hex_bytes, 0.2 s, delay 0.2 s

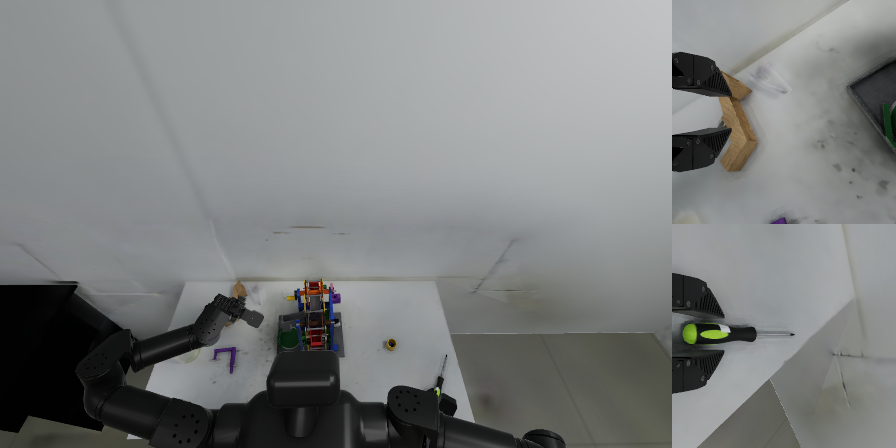R 402 1200 235, 35 66 66, 88 0 -47, 37. L -376 1105 528, -19 85 48, -45 36 -82, 37. Camera 1232, 2 74 67, 100 -2 0

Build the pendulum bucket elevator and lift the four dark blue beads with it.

8027FF84B800800800A7B800800800800800800A78
